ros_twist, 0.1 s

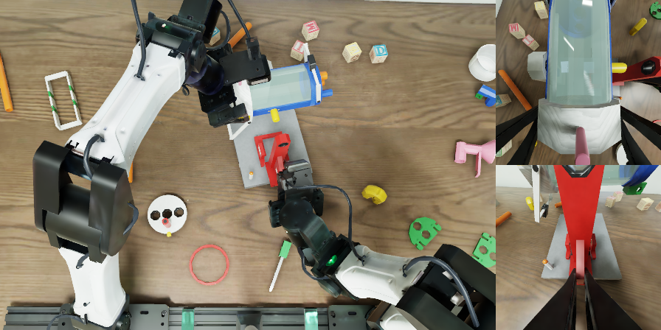R 277 -66 60, 84 23 -50, 25 -97 -2, 10. L 410 27 155, 11 -50 -86, -97 -22 1, 94. Camera 40 33 856, 32 -3 -95, 0 -100 4

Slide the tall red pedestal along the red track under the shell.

right_twist: {linear: {x: 0.000, y: 0.000, z: 0.000}, angular: {x: 0.00, y: 0.00, z: 0.00}}
right_gripper: {position: 0.000}
left_twist: {linear: {x: 0.000, y: 0.000, z: 0.000}, angular: {x: 0.00, y: 0.00, z: 0.00}}
left_gripper: {position: 0.053}
